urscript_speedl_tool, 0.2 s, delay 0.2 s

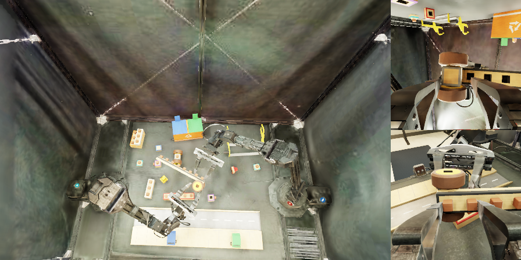R 21 1066 281, -46 22 -86, -88 -2 47, 45. L -2 1080 222, 59 9 81, -81 0 59, 48. Camera 1240, 0 90 44, 100 0 0

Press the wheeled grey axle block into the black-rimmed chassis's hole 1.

speedl(in_tool([-0.061, -0.040, -0.014, 0.26, -0.63, -0.11]), a=5) # right
rq_move(255) # right
speedl(in_tool([-0.013, 0.001, -0.126, -0.01, -0.02, 0.00]), a=5) # left
rq_move(31) # left
